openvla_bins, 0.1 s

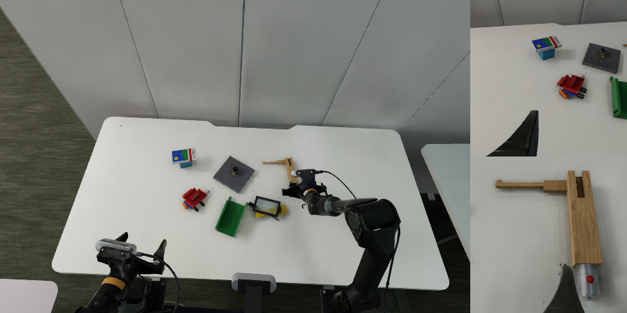R 250 110 1096, -9 -21 97, 99 -7 8, 51. L -241 224 733, 17 -47 86, 98 16 -11, 101. Camera 1042, 3 -53 -85

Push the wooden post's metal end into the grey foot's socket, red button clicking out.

128 128 128 128 128 128 125 128 128 128 128 128 128 255
